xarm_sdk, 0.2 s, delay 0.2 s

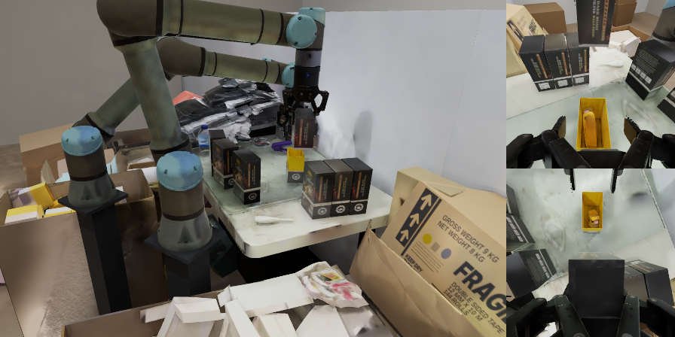R 389 -372 269, 0 0 -100, 52 -85 0, 59. L 553 -272 156, -61 -37 -70, -52 85 0, 81. Camera -596 -814 569, 77 49 -40, 54 -84 1
right.set_servo_cartesian([389.3, -372.2, 269.2, 180.0, -0.2, 31.4])
right.set_gripper_position(576)
left.set_servo_cartesian([553.2, -271.9, 155.7, 179.8, -45.9, -148.5])
left.set_gripper_position(789)

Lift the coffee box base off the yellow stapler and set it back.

right.set_servo_cartesian([389.4, -372.2, 269.2, 180.0, -0.2, 31.4])
right.set_gripper_position(181)
left.set_servo_cartesian([539.3, -281.0, 95.6, 179.8, -46.1, -148.6])
left.set_gripper_position(792)
